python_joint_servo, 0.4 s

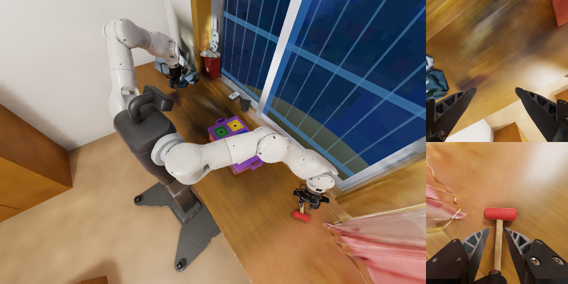R joints 11 -60 -125 -49 -61 -16 -48, 365 -639 66, -15 -29 -95, -43 88 -20, 34. L joints -60 -63 103 -87 -88 24 -52, 402 422 234, 0 1 -100, -70 -71 0, 82. Camera -110 -435 913, 41 40 -82, 70 -71 0
right.servo_j([0.185, -1.050, -2.186, -0.855, -1.059, -0.280, -0.831])
right.gripper.move(0.034)
left.servo_j([-1.052, -1.098, 1.806, -1.525, -1.539, 0.423, -0.906])
left.gripper.move(0.082)

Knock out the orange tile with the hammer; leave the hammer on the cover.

right.servo_j([0.106, -1.025, -2.150, -0.790, -1.037, -0.288, -0.822])
right.gripper.move(0.033)
